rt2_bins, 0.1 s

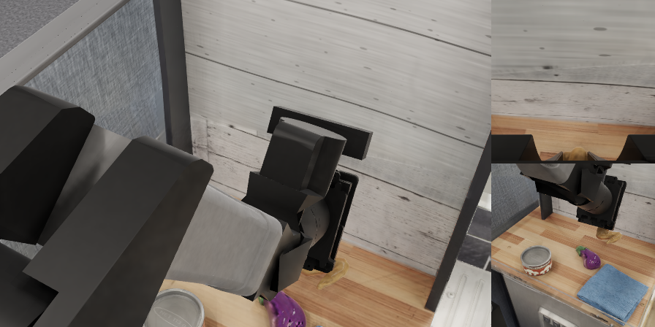R 380 -4 56, 79 5 -61, 7 -100 0, 26. Camera -35 -141 612, 62 32 -71, 46 -89 0

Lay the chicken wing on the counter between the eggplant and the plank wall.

0 128 127 127 128 129 127 243
